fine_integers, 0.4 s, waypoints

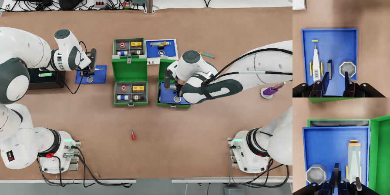R 286 -151 86, -2 1 -100, 100 -7 -2, 9. L 427 399 63, -2 -1 -100, -100 0 2, 33. Camera -99 25 1034, 35 1 -94, 0 -100 -1
28591,-15084,8644,-22880,-21282,161,867,42664,39919,6349,22090,-22068,-44,3342

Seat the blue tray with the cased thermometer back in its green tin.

28555,-15201,9437,-23184,-21119,30,8,44542,40115,6360,22164,-22258,41,3387
